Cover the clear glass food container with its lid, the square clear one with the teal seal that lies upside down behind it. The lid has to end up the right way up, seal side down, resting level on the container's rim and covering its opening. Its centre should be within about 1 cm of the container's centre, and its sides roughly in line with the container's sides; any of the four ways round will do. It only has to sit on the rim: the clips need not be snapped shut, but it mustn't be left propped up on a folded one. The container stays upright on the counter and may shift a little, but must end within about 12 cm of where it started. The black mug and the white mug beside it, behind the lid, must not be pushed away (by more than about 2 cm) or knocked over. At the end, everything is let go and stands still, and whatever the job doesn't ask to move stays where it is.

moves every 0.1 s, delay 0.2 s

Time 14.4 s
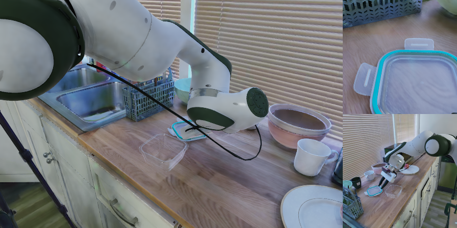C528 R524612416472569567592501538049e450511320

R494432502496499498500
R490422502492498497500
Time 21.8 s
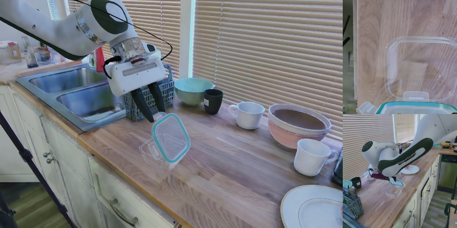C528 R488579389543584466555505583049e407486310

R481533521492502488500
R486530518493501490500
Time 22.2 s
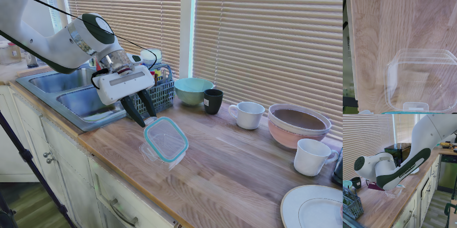C528 R482587393553575460556505583049e409488317

R493530514494502492500
R495528514496502494500
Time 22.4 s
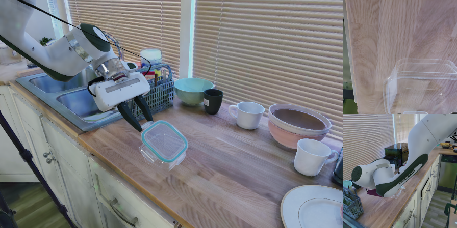C528 R480592394557570457556505583050e411490321

R497525514497502496500
R499523513498502497500
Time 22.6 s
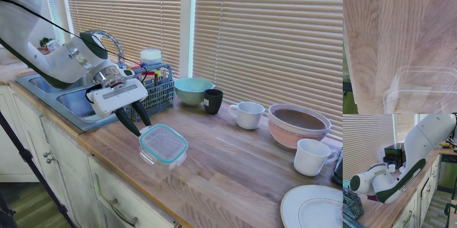C528 R478596395559567455556506583050e412492324

R500518513
R500516512
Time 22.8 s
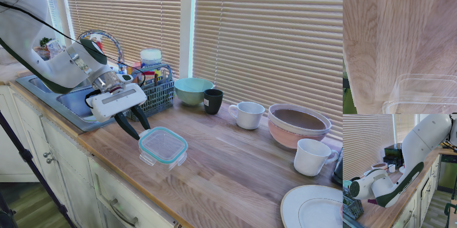C528 R478599395560565454556506582050e413493326

R500514512
R500513511
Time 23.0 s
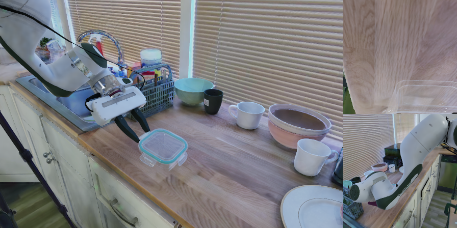C528 R478602395561565454557506582050e414494327

R500513511
R500513511
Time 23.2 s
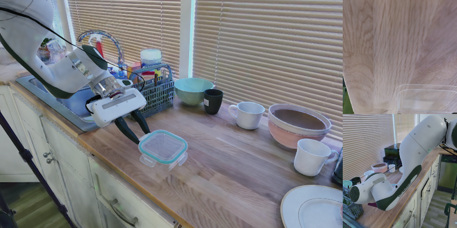C528 R478603395561564453557506582050e414494328

R500514511
R501513511
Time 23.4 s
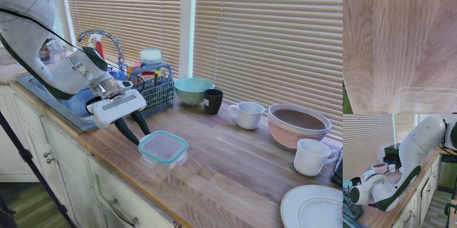C528 R478604395561564453557506582050e415495329

R501511511
R501509511
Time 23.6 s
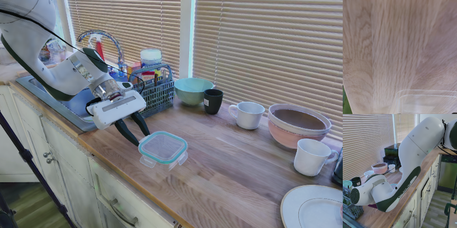C528 R478605395561564453557506582050e415495329

R501507511
R501506511
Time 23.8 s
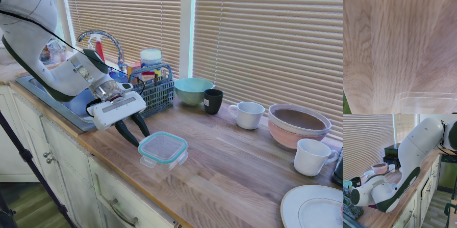C528 R478605395561564453557506582050e415495330

R501506510
R501505506
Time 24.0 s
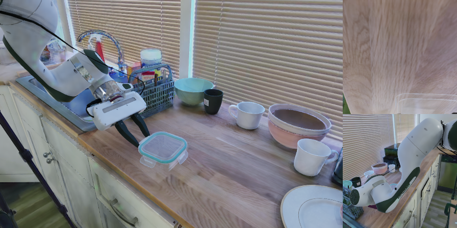C528 R478606396561564453557506582050e416496330

R501504503
R500503501
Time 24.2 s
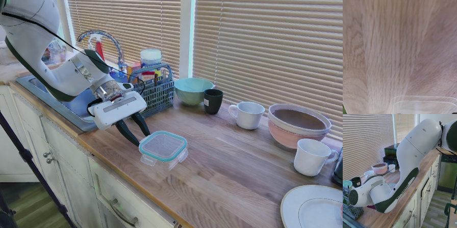C528 R478606398561564453557505582050e416496331

R500503500
R500503500
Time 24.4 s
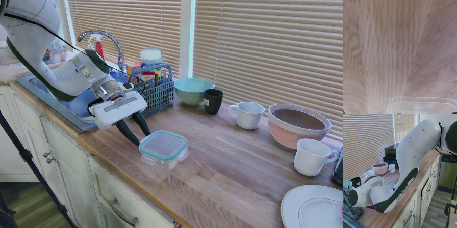C528 R478606398561564453557505582050e416497332

R500503500
R500503499
R500503499
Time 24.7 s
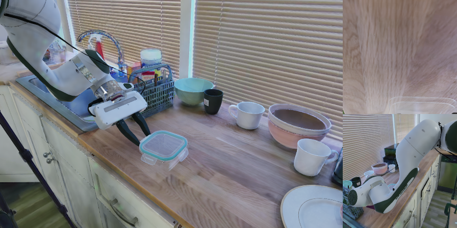C528 R478606398561564453557505582050e416497332

R500503499
R500503499
R500503499
R499503499
R499503499500500500518
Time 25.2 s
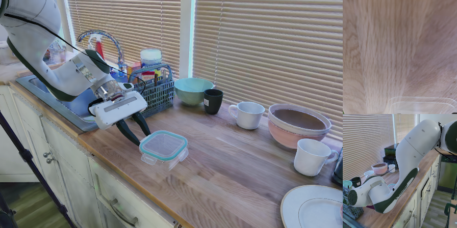C528 R478606398561564453557505582050e416497332

R499503499500500500518
R500501500500500500509
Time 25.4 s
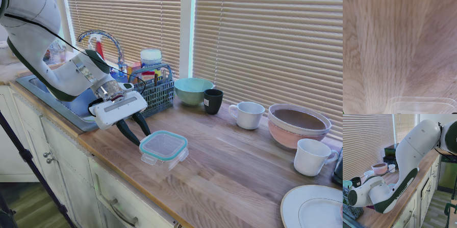C528 R478607398561564453557506582058e416497332

R500497501
R501494501
